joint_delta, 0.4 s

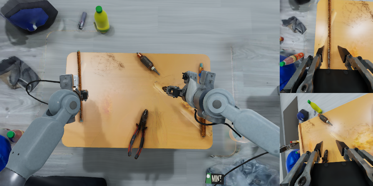R joints 20 54 -63 89 151 -22 42, 595 4 126, 34 44 -83, 0 -88 -47, 44. L joints -19 -31 67 -85 -130 43 -45, 588 359 63, 34 3 -94, 9 -100 0, 43. Camera 296 116 1365, 22 0 -98, 2 -100 1

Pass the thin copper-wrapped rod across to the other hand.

R499500502500500500501499 L507497502509512497514499
